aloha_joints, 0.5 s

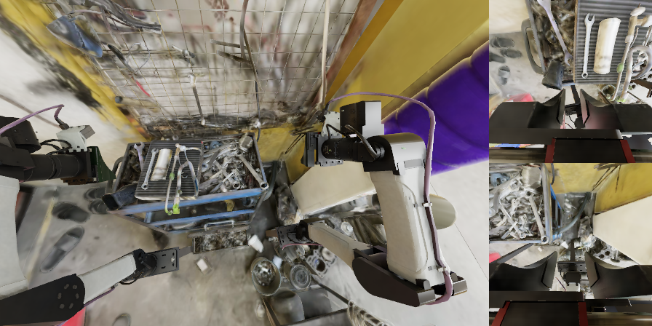R joints 0 69 88 -78 0 2, 231 -311 284, 51 -1 -86, -5 -100 -2, 59. L joints 17 84 89 -74 17 20, 284 357 240, 42 -18 -89, -14 -98 14, 31. Camera 50 -6 731, 40 -15 -90, -17 -98 8
[0.298, 1.458, 1.559, -1.296, 0.303, 0.348, 0.36, -0.006, 1.206, 1.536, -1.367, 0.004, 0.041, 0.68]

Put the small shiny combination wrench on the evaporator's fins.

[0.296, 1.461, 1.573, -1.319, 0.303, 0.348, 0.36, -0.006, 1.206, 1.536, -1.367, 0.004, 0.041, 0.69]
